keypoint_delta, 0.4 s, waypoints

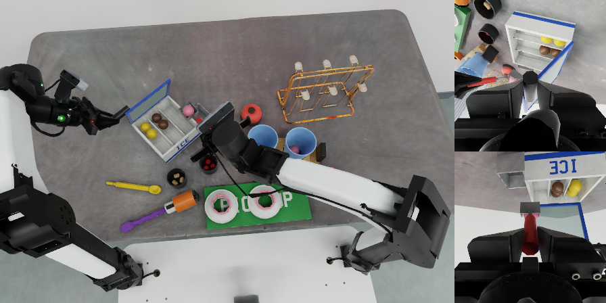R -60 631 300, -53 52 68, -80 -1 -61, 17. L -290 600 307, 61 75 24, -67 33 67, 17. Camera 796, -1 94 35, 100 1 0

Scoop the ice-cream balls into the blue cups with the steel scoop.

R562472433526501508547502536 L500500500504498497496502504
